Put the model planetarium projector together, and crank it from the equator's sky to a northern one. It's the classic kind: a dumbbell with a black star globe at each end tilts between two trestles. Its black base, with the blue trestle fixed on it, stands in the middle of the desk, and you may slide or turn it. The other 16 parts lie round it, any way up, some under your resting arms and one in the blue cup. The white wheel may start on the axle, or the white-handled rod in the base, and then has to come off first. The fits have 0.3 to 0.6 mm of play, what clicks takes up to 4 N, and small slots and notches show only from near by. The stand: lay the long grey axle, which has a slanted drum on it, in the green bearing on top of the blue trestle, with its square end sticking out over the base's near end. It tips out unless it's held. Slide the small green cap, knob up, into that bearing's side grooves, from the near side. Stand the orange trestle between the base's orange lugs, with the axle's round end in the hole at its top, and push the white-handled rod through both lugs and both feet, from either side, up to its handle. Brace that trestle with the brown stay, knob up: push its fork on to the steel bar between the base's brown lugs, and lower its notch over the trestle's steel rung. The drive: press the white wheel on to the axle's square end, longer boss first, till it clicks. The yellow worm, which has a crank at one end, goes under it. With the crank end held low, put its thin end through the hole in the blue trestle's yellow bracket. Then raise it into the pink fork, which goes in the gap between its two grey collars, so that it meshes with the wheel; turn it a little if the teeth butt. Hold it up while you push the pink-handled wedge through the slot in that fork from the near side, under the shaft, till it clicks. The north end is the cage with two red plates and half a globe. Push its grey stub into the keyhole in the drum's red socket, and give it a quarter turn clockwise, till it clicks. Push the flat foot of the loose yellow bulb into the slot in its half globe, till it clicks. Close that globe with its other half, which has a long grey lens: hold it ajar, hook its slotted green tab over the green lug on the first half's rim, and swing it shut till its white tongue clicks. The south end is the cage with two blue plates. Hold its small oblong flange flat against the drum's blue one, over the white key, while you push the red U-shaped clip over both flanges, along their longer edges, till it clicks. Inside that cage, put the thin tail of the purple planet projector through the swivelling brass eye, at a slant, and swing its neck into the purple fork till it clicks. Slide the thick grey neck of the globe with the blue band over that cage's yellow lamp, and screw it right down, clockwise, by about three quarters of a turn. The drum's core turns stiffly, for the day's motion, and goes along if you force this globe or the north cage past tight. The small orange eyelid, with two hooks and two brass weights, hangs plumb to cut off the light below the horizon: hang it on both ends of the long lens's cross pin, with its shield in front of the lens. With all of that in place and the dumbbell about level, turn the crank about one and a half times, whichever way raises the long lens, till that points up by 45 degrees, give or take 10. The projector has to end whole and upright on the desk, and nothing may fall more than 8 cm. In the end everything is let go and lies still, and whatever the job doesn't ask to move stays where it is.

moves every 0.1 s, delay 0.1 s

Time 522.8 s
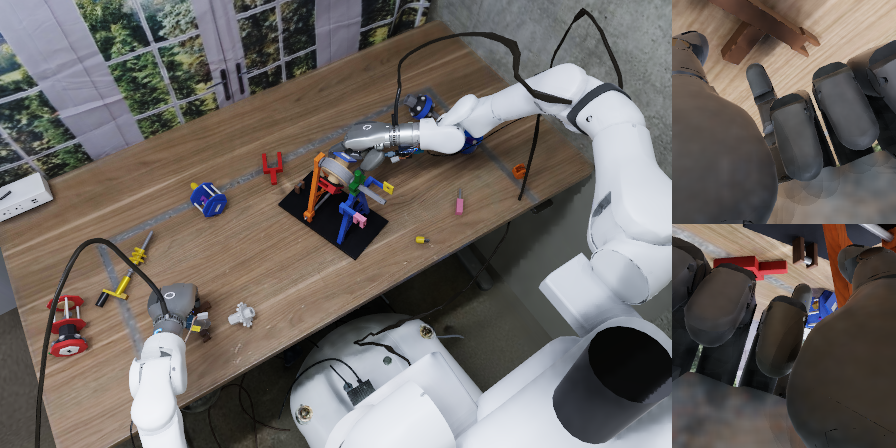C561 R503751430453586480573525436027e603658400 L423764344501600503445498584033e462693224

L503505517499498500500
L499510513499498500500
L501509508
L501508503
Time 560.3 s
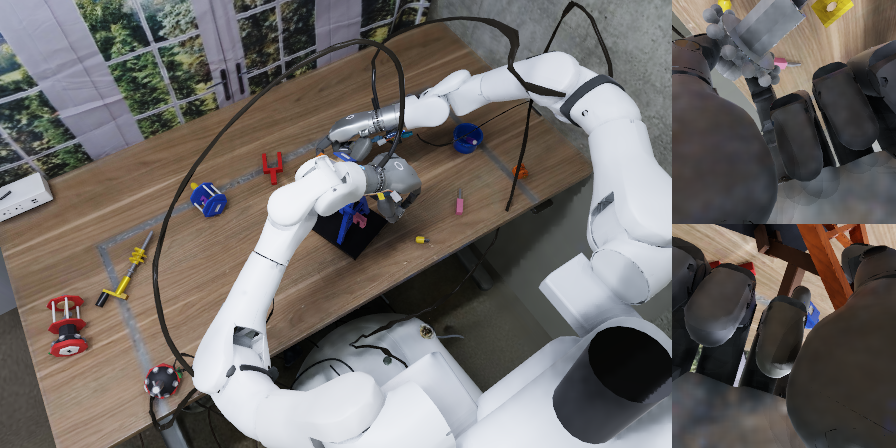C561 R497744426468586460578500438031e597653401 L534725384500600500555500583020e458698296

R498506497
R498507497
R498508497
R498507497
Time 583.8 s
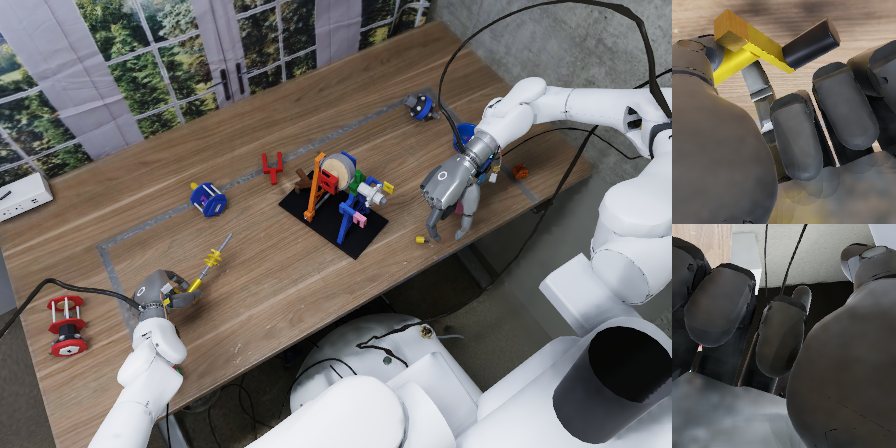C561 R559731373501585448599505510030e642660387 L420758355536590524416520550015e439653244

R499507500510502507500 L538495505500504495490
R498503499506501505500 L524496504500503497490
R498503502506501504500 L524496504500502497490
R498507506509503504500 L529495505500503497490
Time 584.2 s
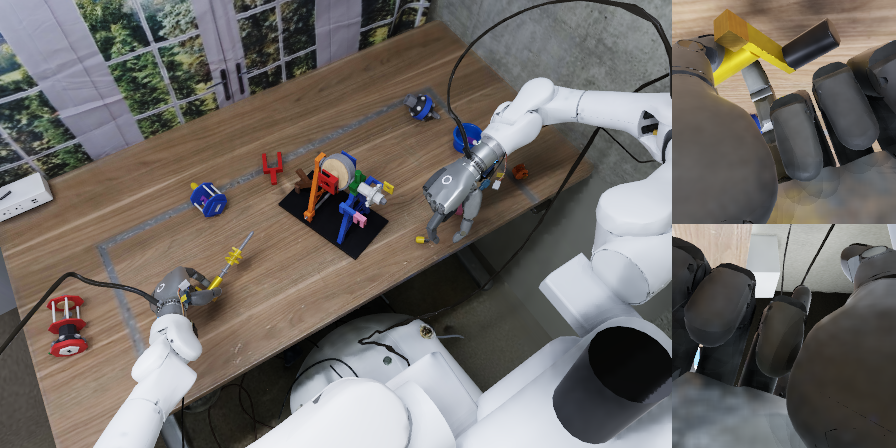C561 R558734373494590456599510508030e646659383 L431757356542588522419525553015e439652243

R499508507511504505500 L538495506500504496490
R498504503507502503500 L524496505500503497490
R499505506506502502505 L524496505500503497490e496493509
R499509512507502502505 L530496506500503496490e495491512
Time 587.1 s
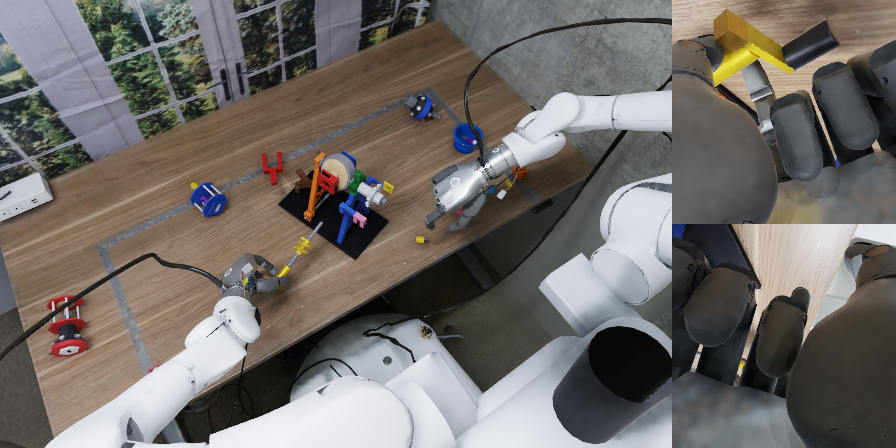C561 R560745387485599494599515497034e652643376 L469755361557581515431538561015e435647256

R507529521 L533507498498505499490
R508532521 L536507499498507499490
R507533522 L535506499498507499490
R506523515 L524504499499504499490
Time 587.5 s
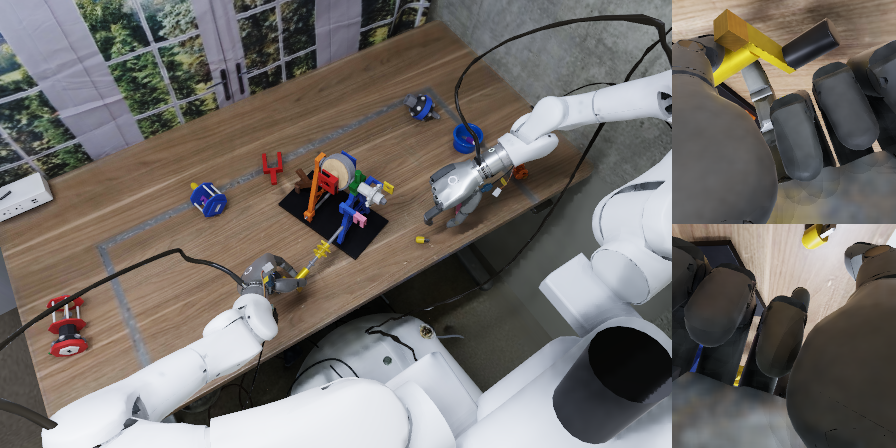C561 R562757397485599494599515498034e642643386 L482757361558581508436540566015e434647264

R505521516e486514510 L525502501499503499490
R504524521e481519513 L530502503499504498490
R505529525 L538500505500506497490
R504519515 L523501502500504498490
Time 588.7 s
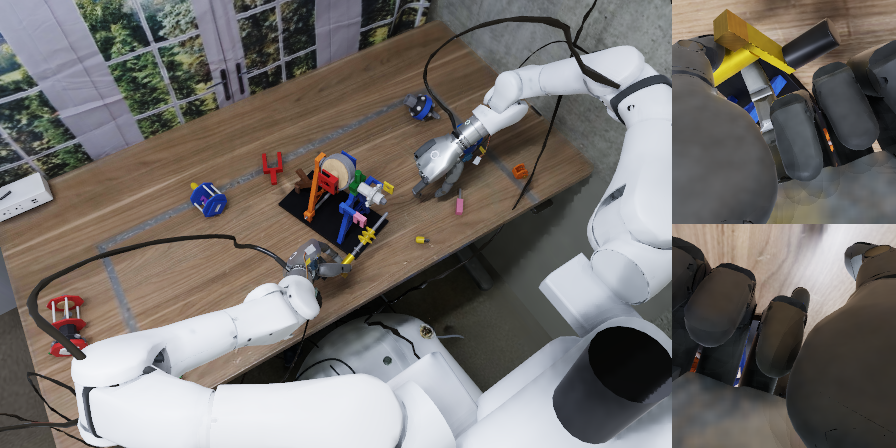C561 R558762423492600500599508510034e618648399 L505753369567574506442548566015e434651280

R484493519504495499500 L504493508
R480495520504492498500 L503495507e500502502
R470491523505490499500 L502494510e500501503
R482495517504494499500 L502495507
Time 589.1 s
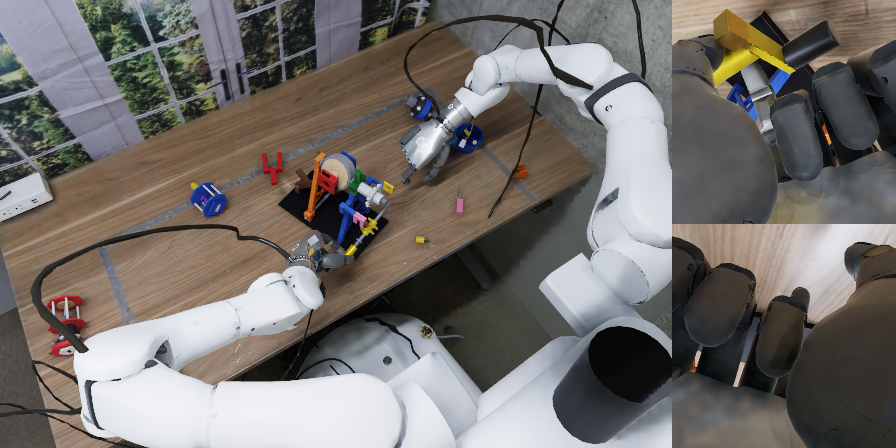C561 R548758433493600506597505522034e605651401 L506750373568573507442547566015e434651282

R481496513504495500500 L501498502
R475495512504493500500e476512498
R465491512505491501500e478516497
R475493507503496503500
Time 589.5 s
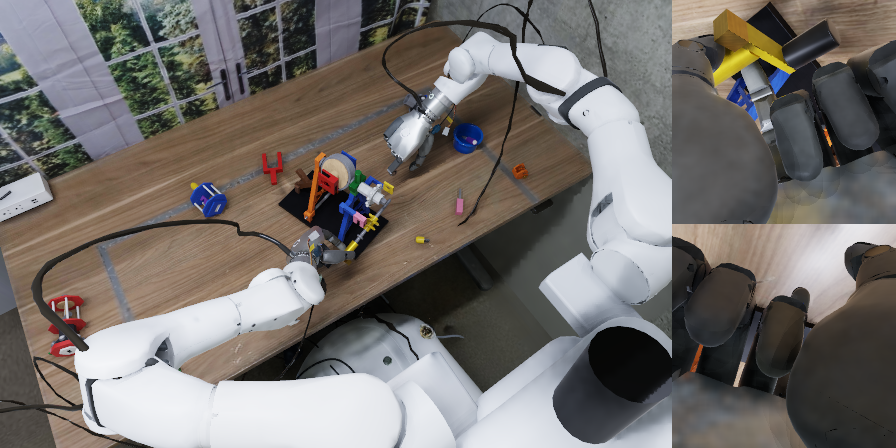C561 R542757437494599512595502531034e595654401 L506749374568573507442547566015e434651282

R470492501501496505500
R470494501502494504500
R461492500503493505500
R472494500501495504500
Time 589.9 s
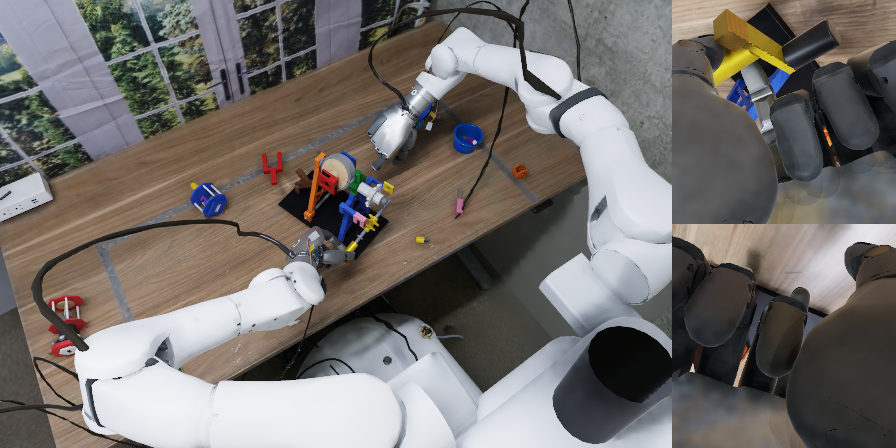C561 R530754439489598517592504538034e591658400 L506750373568573507442547566015e434651282

R474493496500497504500
R471491494501498506500
R464488491502498508500
R476492493501499505500
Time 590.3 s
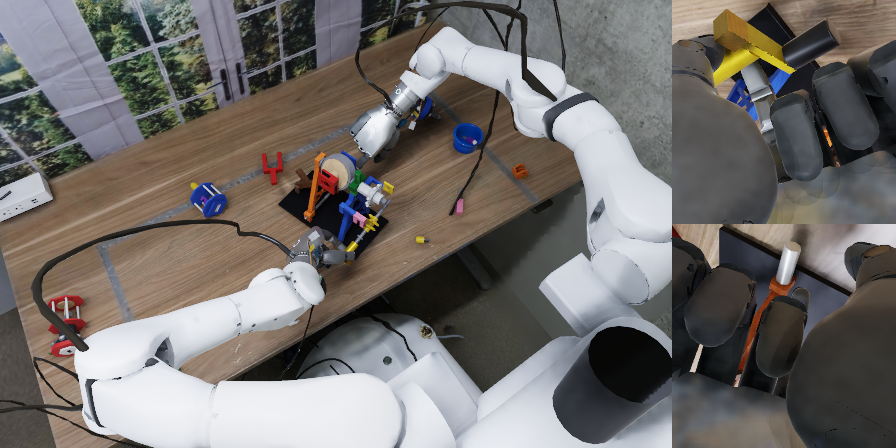C561 R518751438481596520590509542034e589659399 L506750373568573507442547566015e434651282

R478491492502502506500
R473489491504504509500
R476488490503502508500
R488491491503507507500
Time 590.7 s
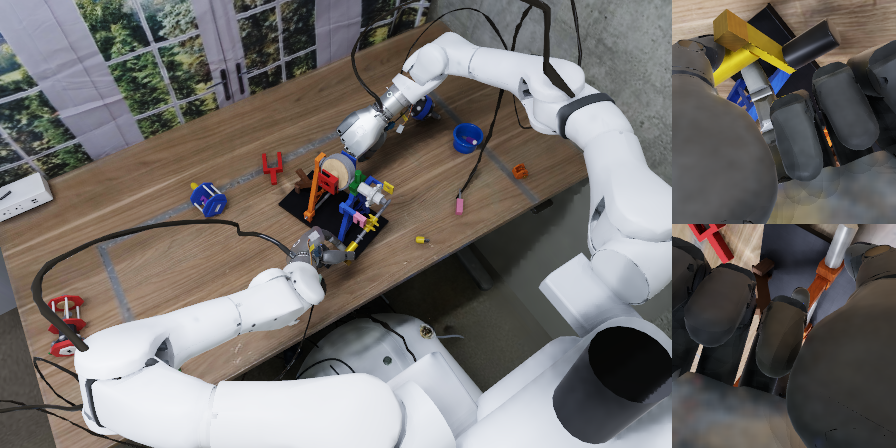C561 R509747436473593525590515540034e597658400 L506750373568573507442547566015e434651282

R499492497504515507500
R518499498504517504500
R527503495504515502500
R521504495503509500500
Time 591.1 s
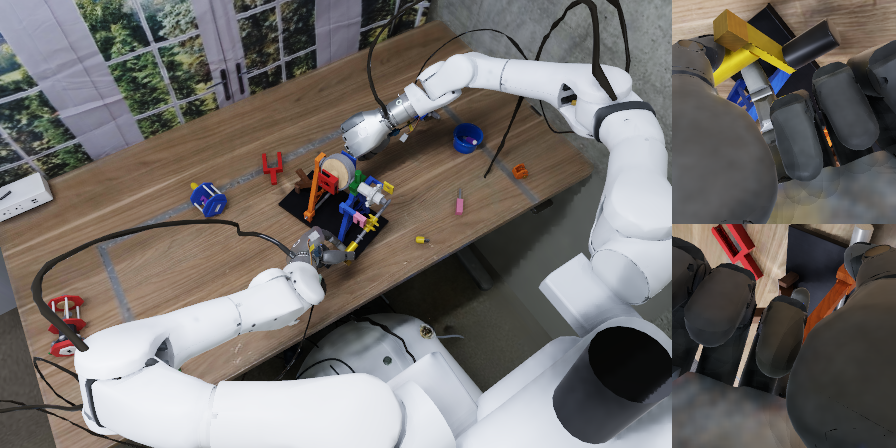C561 R513746437475588539596519519034e618659398 L506750373568573507442547566015e434651282

R521505496502507499500
R526505500503509499500
R537509503503512498500
R522507497501507498500
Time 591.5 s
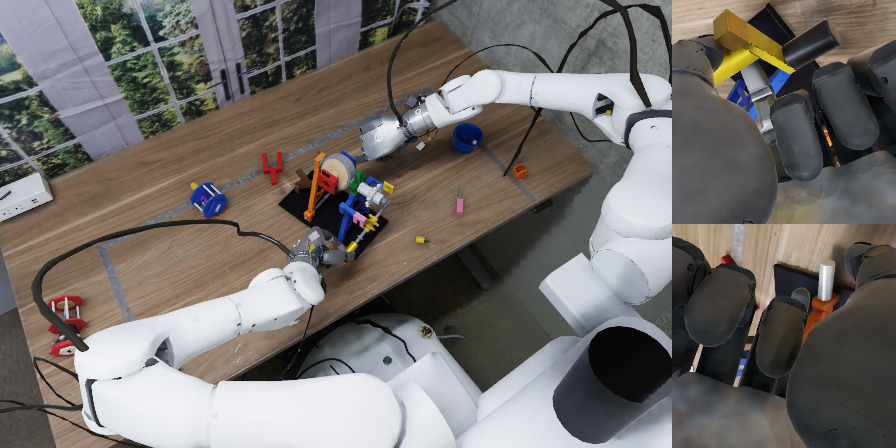C561 R523747438481587546598517508034e630659394 L506750373568573507442547566015e434651282

R521507495501505498500
R528506497502507497500
R538510498503509496500
R522507495501505498500
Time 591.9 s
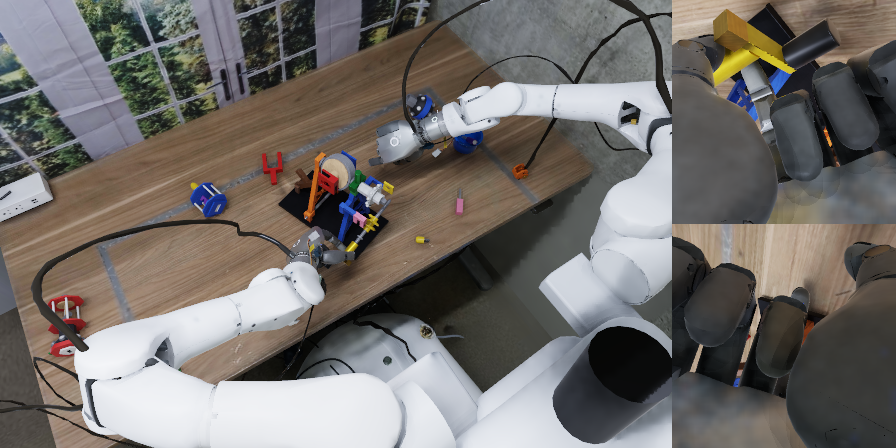C561 R534750438490586550599513498034e639658389 L506750373568573507442547566015e434651282

R522507494501504497500
R530507495502506496500
R538509494503507495500
R524507493501504497500
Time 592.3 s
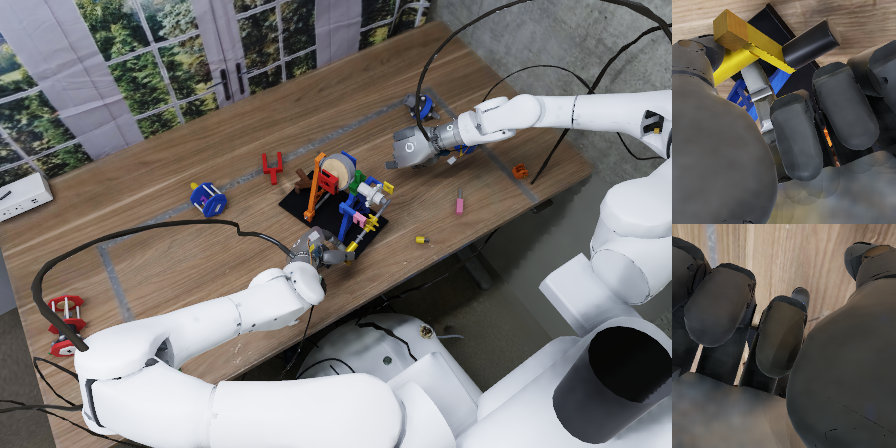C561 R545752436498584553599509489034e647656383 L506750373568573507442547566015e434651282

R523506494501504497500
R530506496502506496500
R541508495503508494500e509472488
R536508493502507495500e508478489
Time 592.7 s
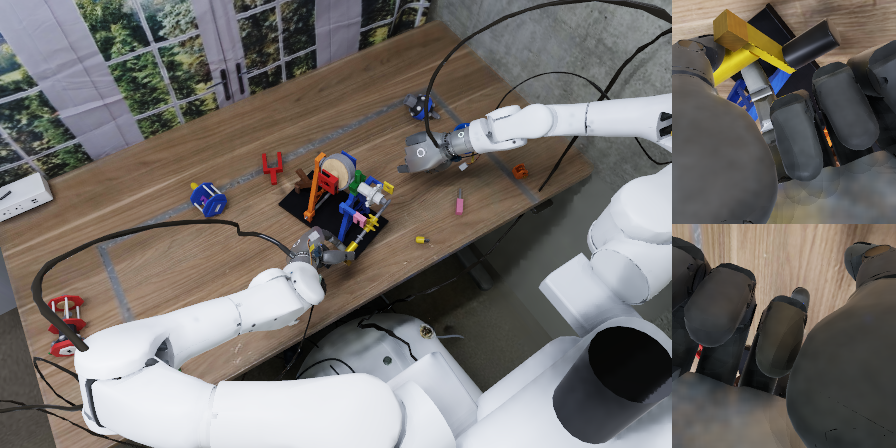C561 R553754435504583555599505484034e650652380 L506750373568573507442547566015e434651282

R541508489503507494500e511480484
R543510487502507492500e511484484
R530508489500505494500e508491489
R514504493500502497500
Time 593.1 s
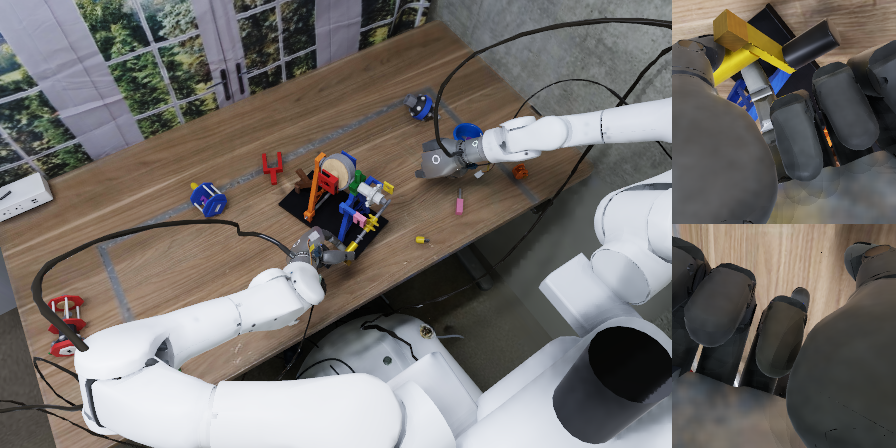C561 R565756432515581556597498476034e653646377 L506750373568573507442547566015e434651282

R502500499
hold
hold
hold
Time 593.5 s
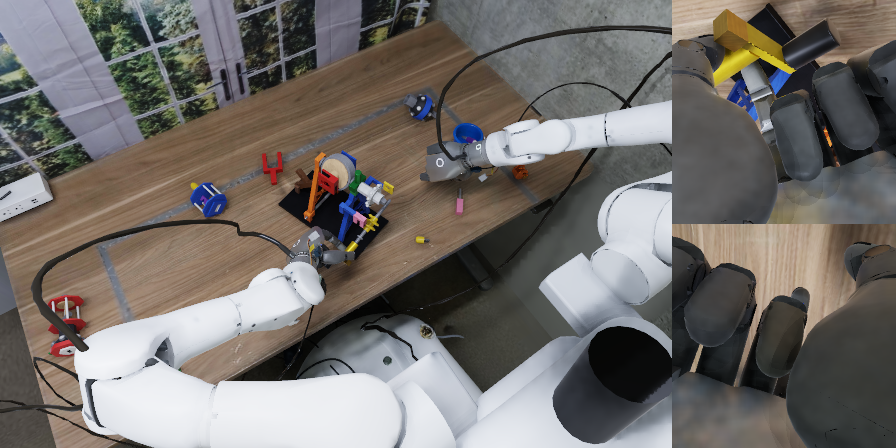C561 R567757431517581556597497475034e653645376 L506750373568573507442547566015e434651282

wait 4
Re500500500
R501500501e500500500
R501500503500500499500e499500501
R502500505499500498500e498500503
R503499506499501497500e497500504
R503499508500501496500e496500505
R501499508500501496500e495500506
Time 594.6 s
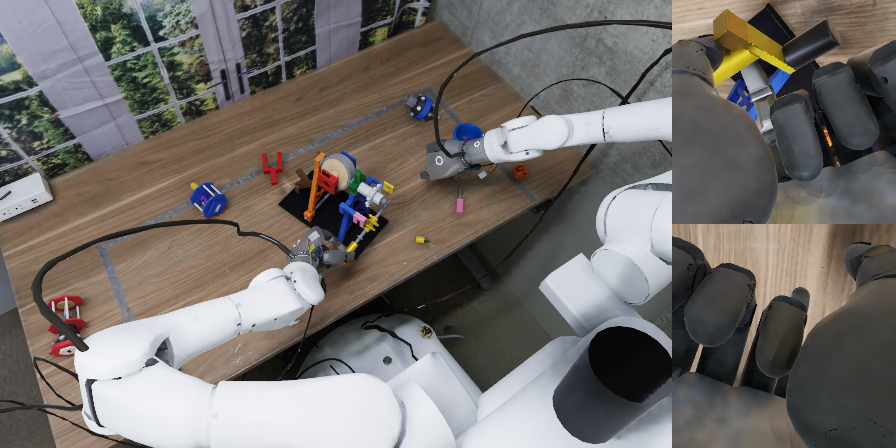C561 R568756433519581556597494475034e653645377 L506750373568573507442547566015e434651282

R501499507500501496500e495501507
R501499508500501495500e494502507
R500499507500501495500e494503508
R498499507500501495500e493504508
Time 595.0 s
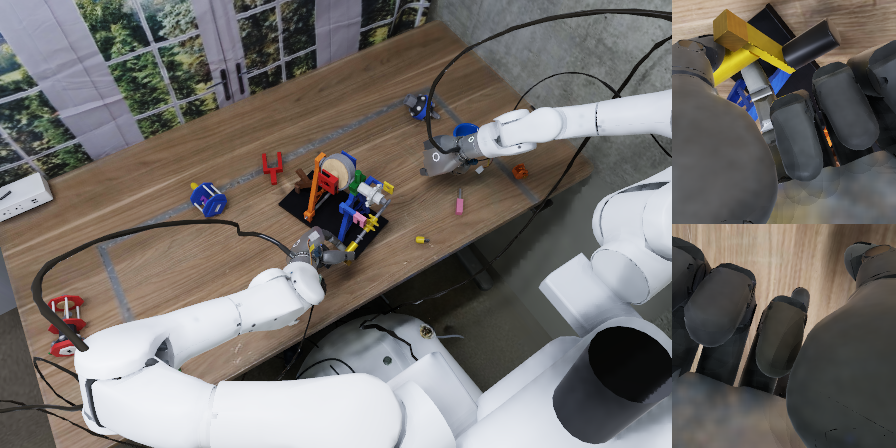C561 R568756436525579556596488474034e650646379 L506750373568573507442547566015e434651282

R497499505499501495500e492505508
R495499504499500495500e492506509
R494498504499500495500e492507508
R494498503499500495500e492508508
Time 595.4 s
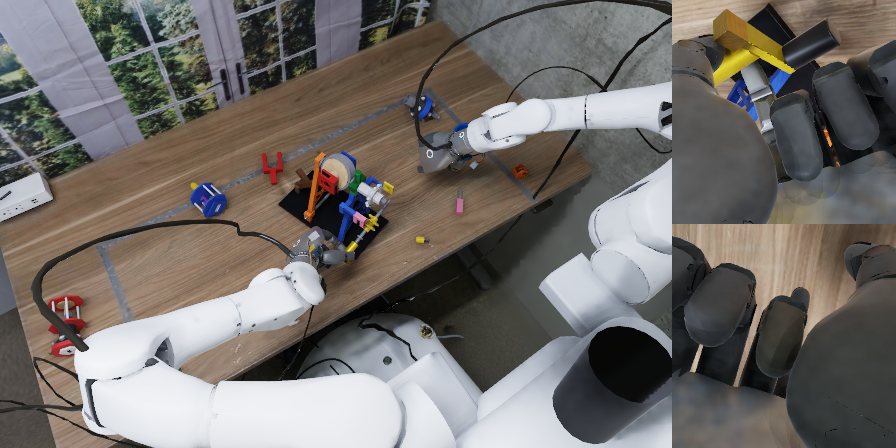C561 R567756438533577555594479473034e647648383 L506750373568573507442547566015e434651282

R493498502499500496500e492509507
R493499500499500496500e493511506
R493499498498500496500e493512506
R492499496498500496500e493513505
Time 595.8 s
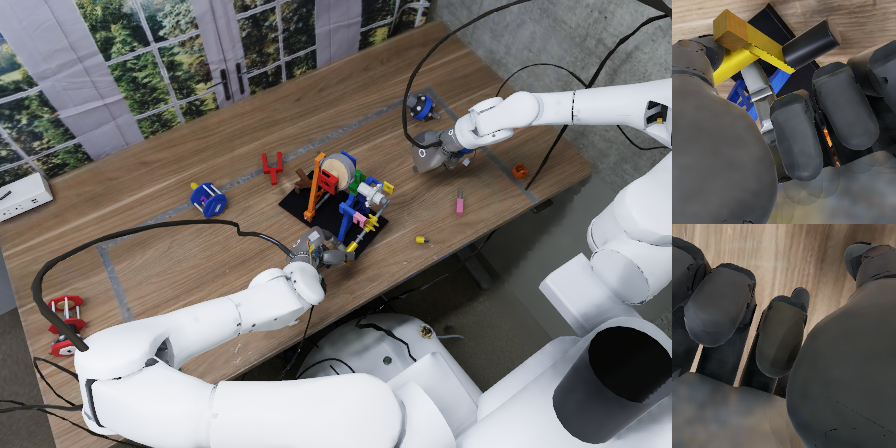C561 R564755438537576554593473474034e645651385 L506750373568573507442547566015e434651282

R493498496498500496500e494514504
R493498495498500497500e496515502
R495497495498500498500e497516500
R497497494498500498500e498516499
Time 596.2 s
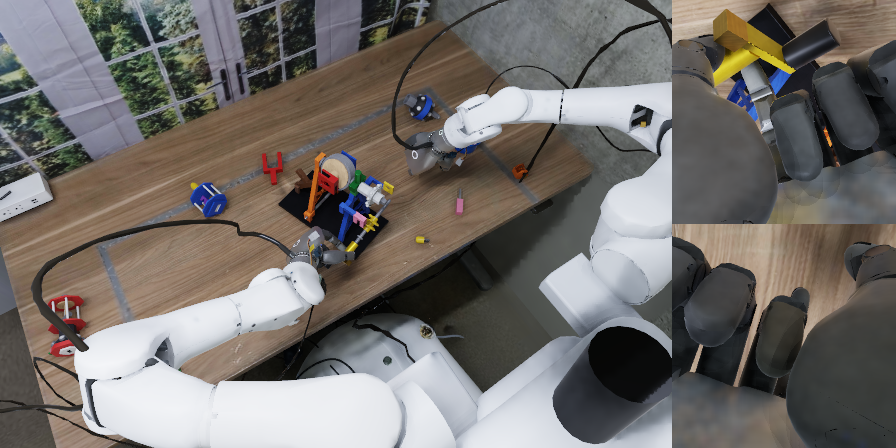C561 R561754436541575552591468475034e642657387 L506750373568573507442547566015e434651282

R498497493498501498500e499516498
R499497493498501498500e499516497
R502496493498501498500e501516496
R505496494e502515495
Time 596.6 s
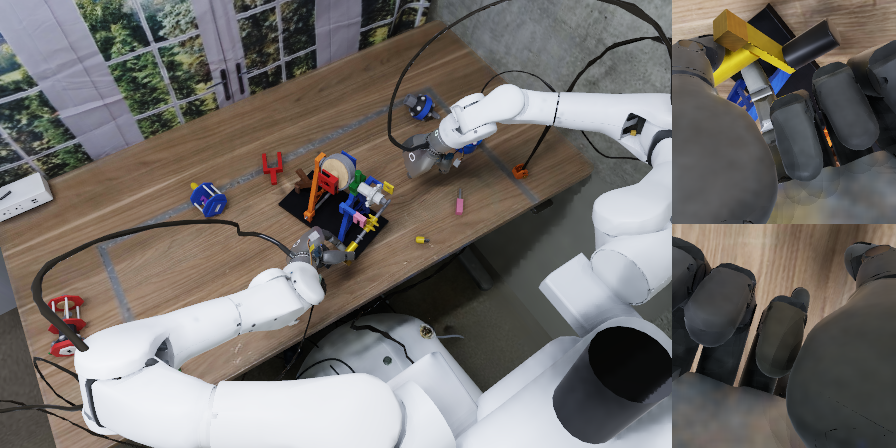C561 R561753433543575549590464476034e642663386 L506750373568573507442547566015e434651282

R506496494498501498500e503515494
R508496494498502498500e503514494
R508495495e505513492
R512495496499502499500e506512491
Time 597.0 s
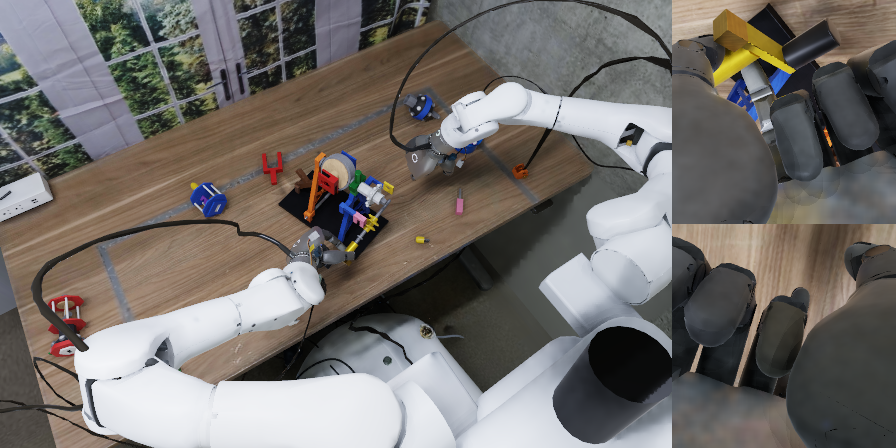C561 R564752430546575547589461475034e643669384 L506750373568573507442547566015e434651282

R511495495498502499500e505511492
R512496497499502499500e505509492
R514496499499502499500e505508492
R513496498499502498500e505507493
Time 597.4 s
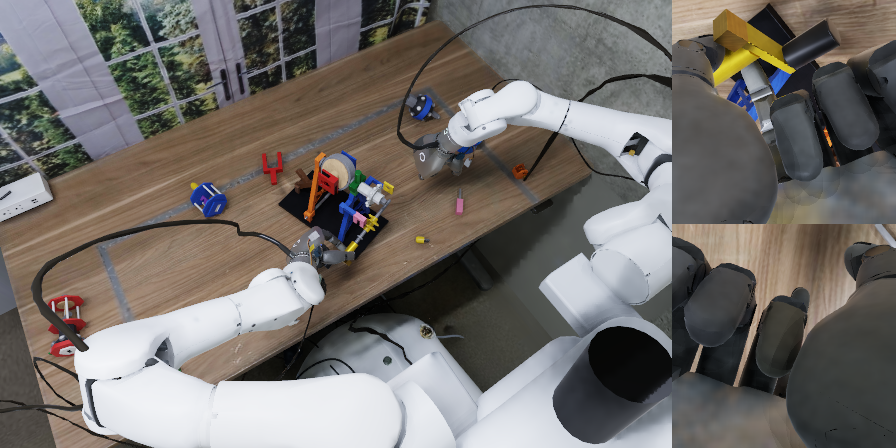C561 R568750429549575545587460473034e645673380 L506750373568573507442547566015e434651282

R512496499e504506494
R510497498499502499500e505505494
R509498498e504503495
R507499499e503502496
